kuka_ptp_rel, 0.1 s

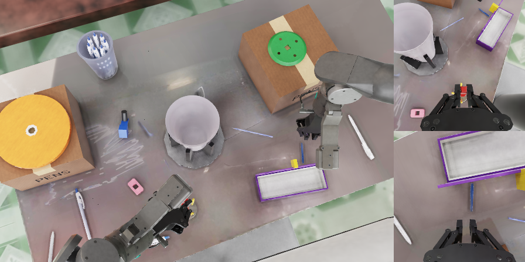R joints 49 48 -96 -75 -41 -32 45, 296 -298 44, -14 5 -99, 32 95 0, 12. L joints 19 47 36 -120 -9 29 -19, 228 40 180, 29 -64 -71, -91 -41 0, 10. Camera 117 51 1045, 27 -9 -96, -32 -95 0

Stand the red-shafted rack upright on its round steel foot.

R: PTP_REL {A1 0.11, A2 -0.70, A3 -0.02, A4 0.97, A5 1.54, A6 -1.34, A7 1.07}
R: GRIP(11.8)
L: PTP_REL {A1 0.08, A2 0.02, A3 0.01, A4 0.09, A5 0.04, A6 -0.13, A7 0.05}
L: GRIP(0.0)
